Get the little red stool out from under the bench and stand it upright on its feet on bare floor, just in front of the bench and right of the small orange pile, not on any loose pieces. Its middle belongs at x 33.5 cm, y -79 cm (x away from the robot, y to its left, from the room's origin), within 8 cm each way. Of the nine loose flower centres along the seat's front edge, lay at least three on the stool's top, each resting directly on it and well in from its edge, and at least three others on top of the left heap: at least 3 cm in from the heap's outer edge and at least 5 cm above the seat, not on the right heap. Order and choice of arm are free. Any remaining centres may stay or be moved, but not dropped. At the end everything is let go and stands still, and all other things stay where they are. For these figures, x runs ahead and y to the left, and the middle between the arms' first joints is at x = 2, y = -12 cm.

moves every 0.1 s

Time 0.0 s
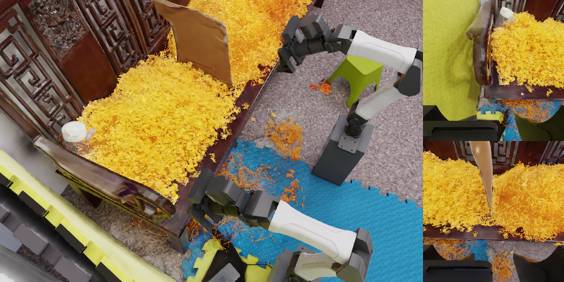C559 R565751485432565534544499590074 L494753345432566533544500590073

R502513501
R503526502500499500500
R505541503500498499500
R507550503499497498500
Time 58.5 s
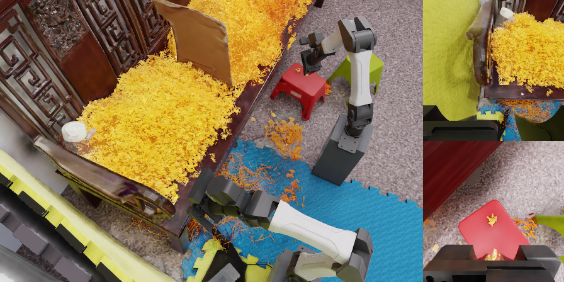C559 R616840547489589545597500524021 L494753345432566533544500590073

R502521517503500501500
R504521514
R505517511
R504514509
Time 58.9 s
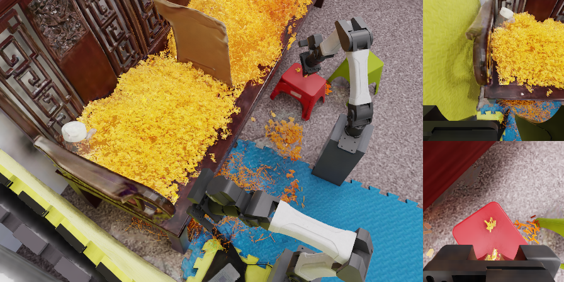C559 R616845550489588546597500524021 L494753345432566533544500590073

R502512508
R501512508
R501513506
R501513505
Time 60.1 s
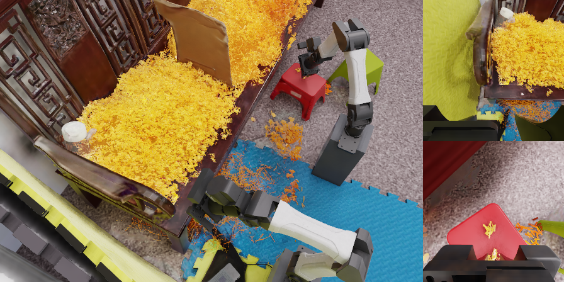C559 R616850552488587547597500524021 L494753345432566533544500590073

R502503501
R502502501
hold
hold
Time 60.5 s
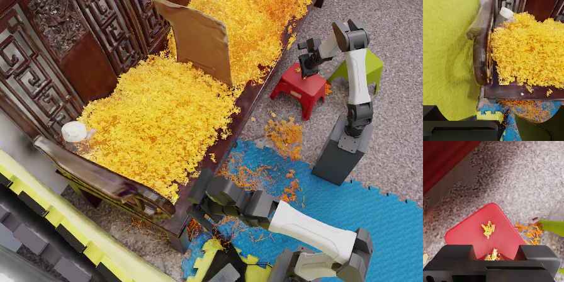C559 R617851552489588547597500524021 L494753345432566533544500590073

hold
hold
hold
R500500499500500500520
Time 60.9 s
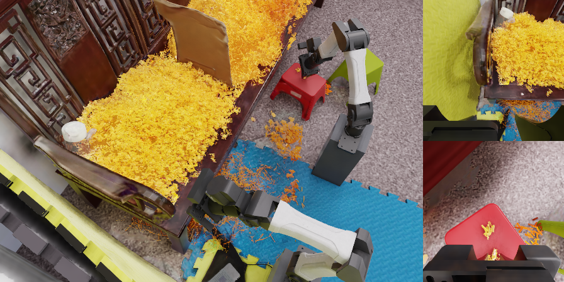C559 R617851552489587547597500524024 L494753345432566533544500590073

R500499499500500500520
R500499499500500500512
R500498499
R500497499
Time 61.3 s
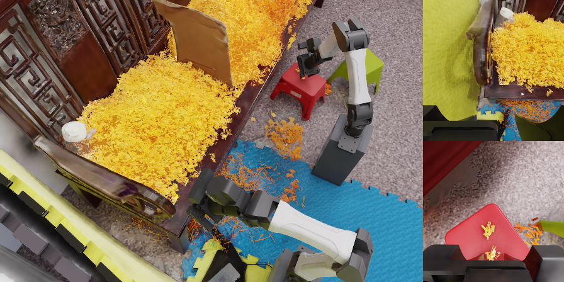C559 R617851552489587547597500524039 L494753345432566533544500590073

R500495499
R501483498
R503470497
R499450489500500500505
R494432481500500500505
R485429470500500500510
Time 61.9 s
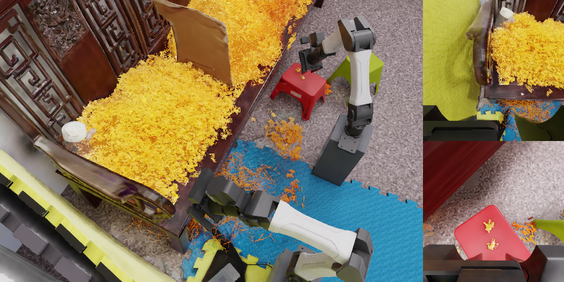C559 R617837550488587549597500524046 L494753345432566533544500590073

R478435460499501499507
R469450447496497499507
R469463438494494498500
R474475440494492497500
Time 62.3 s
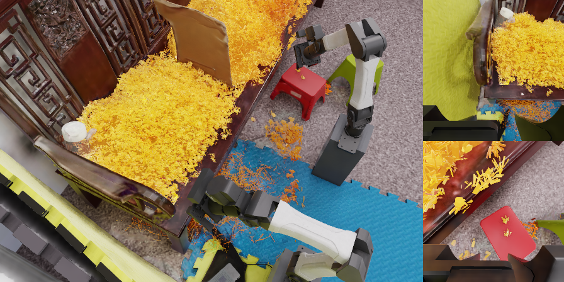C559 R605819539483585550595501530053 L494753345432566533544500590073

R480481445495492496500
R486487458496494497500
R486487460496494497500
R485486460497493497500
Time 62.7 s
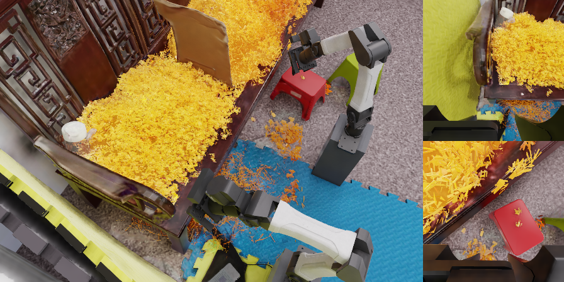C559 R598815528480587546592501539053 L494753345432566533544500590073

R488488465498494497500
R486487463498493498500
R486486462498493498500
R492489468498495497500
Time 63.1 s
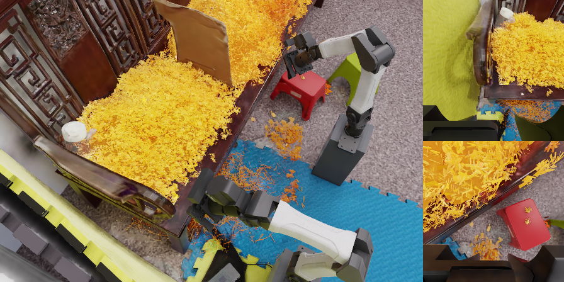C559 R591811519476587544588501548053 L494753345432566533544500590073

R489488466498494497500
R489488464498494497500
R487486460498492497500
R483485457499491498500
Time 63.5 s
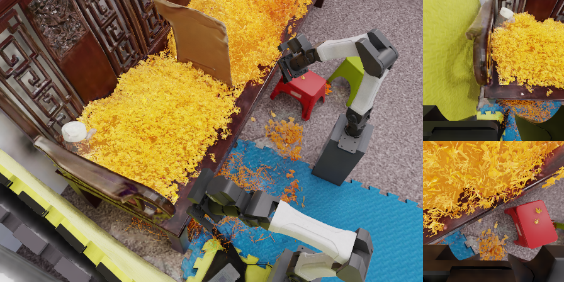C559 R584806510472587541583501556053 L494753345432566533544500590073

R485485458499491497500
R487487459498492497500
R488487460498493496500
R487485462499493497500
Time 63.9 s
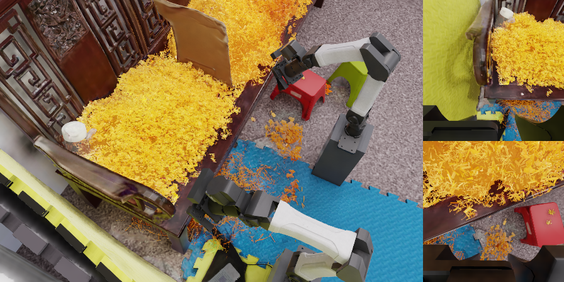C559 R577804498469588536576500565053 L494753345432566533544500590073

R484482464500493498500
R481479467501493499500
R479479469501492500500
R479481468501492500500
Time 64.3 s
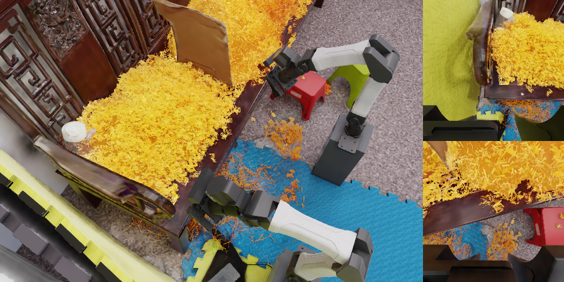C559 R570800487465588532568500574053 L494753345432566533544500590073

R479483467501492499500
R478485466501492499500
R477488466500495498500
R477492467499498496500
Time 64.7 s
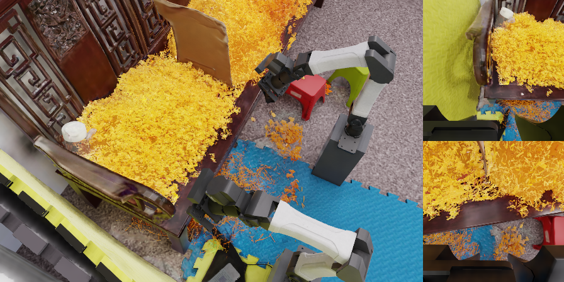C559 R560795477460587528560501580053 L494753345432566533544500590073

R478496466498500494500
R479497466498501493500
R488497474498502494500
R488498475498502494500
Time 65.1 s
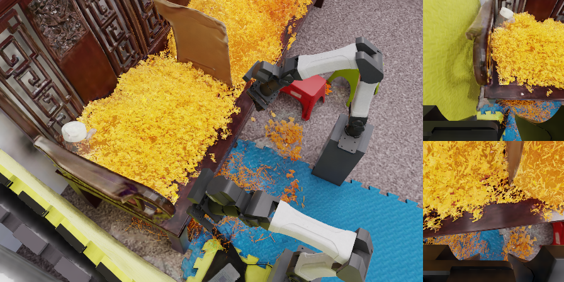C559 R550794467462589525557501582053 L494753345432566533544500590073

R486499474499502494500
R484500474499502494500
R481500469499501495500
R481500469499501494500
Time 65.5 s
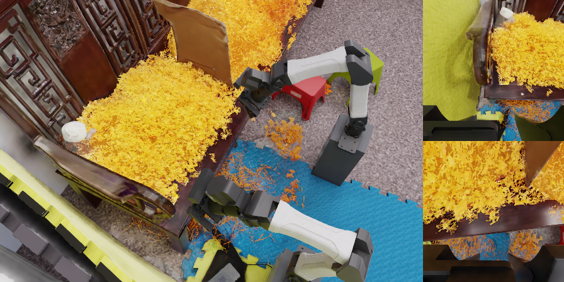C559 R542794458465591523557501582053 L494753345432566533544500590073

R478500469499501494500
R487501478499501495500
R489501477499501494500
R491501478499501493500
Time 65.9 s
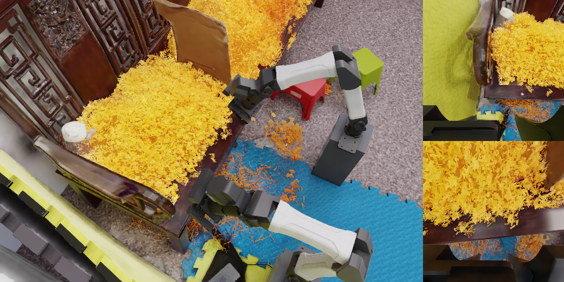C559 R534794451467592521556501583053 L494753345432566533544500590073

R486501476500501494500
R491501478500500495500
R498501481500500495500
R500501486500501495500
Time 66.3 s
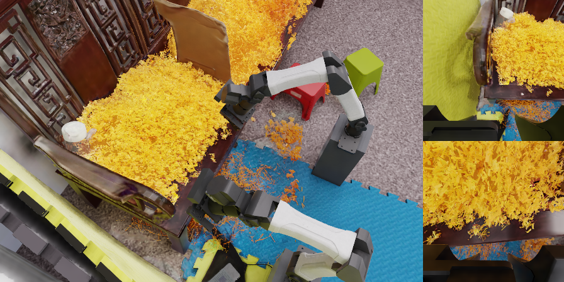C559 R527795445469593519555501583053 L494753345432566533544500590073

R499501488500501495500
R499501488501501496500
R500501488501500496500
R503500490501500496500
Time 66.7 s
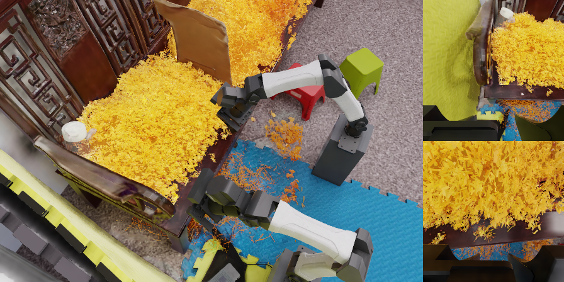C559 R525795442470594519556501583053 L494753345432566533544500590073

R502500491501500496500
R502500492501500496500
R501501491501500497500
R503501491501500497500
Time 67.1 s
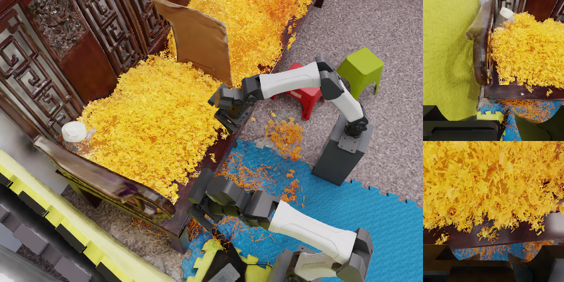C559 R523795440471594518556501583053 L494753345432566533544500590073

R505501493501500497500
R505500495501500497500
R505500496
R505500496
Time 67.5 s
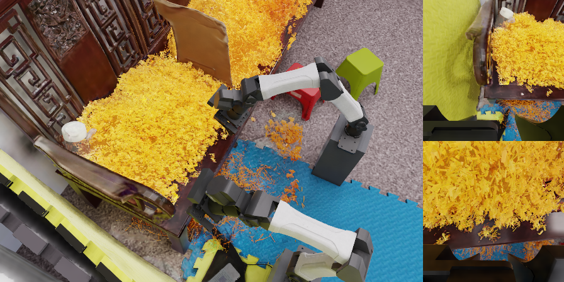C559 R523795440472594518556501583053 L494753345432566533544500590073

R505500496
R504500497
R503500498
hold
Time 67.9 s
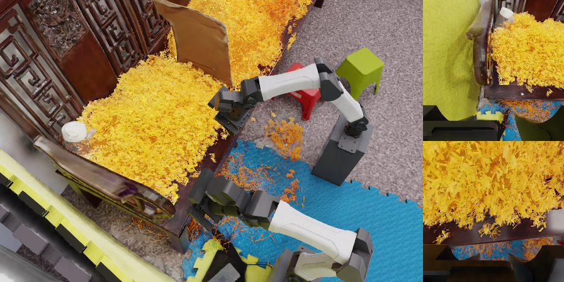C559 R524795439473595519556499583053 L494753345432566533544500590073

hold
hold
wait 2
R495502503
R490505506
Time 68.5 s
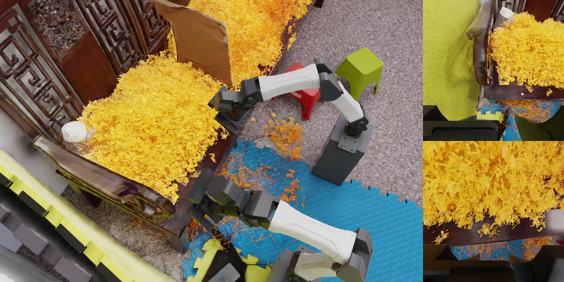C559 R524795439474595519556499583053 L494753345432566533544500590073

R483509510
R480513513
R485517513
R492518513
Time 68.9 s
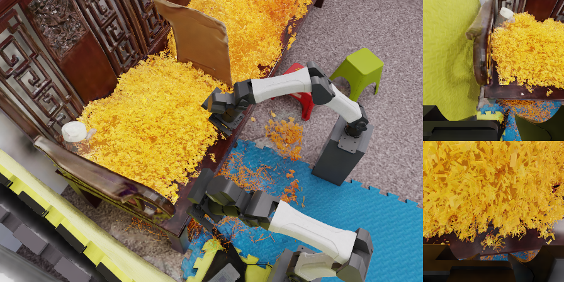C559 R518800440474594520556498583053 L494753345432566533544500590073

R496517510
R495515507
R495514505
R498515505
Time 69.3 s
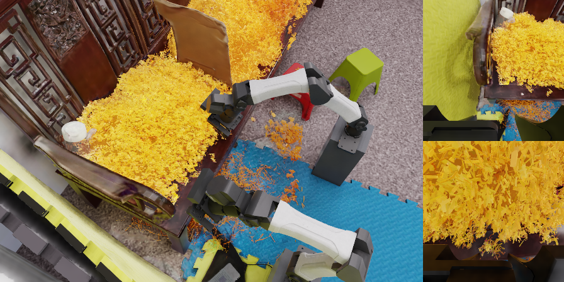C559 R517802441473594520556499583053 L494753345432566533544500590073

R500515505499499500495
R501514505499499499495
R500511505499499499493
R499508505499499500493
